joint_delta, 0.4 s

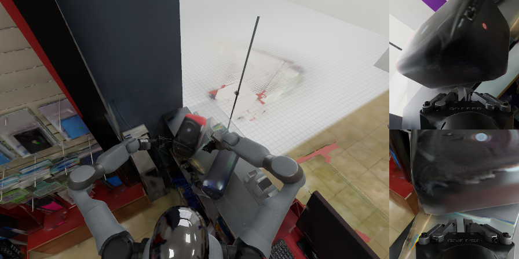R joints -133 -59 75 80 90 -21 -24, 639 -78 93, 35 50 -80, 88 -47 9, 13. L joints 158 41 -94 -67 -35 -27 20, 705 153 82, 51 -73 -45, -69 -3 -72, 13. Camera -64 -28 1143, 64 1 -77, 4 -100 2

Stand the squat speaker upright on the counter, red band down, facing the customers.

R468468504456506501496499 L512524499531509488486499
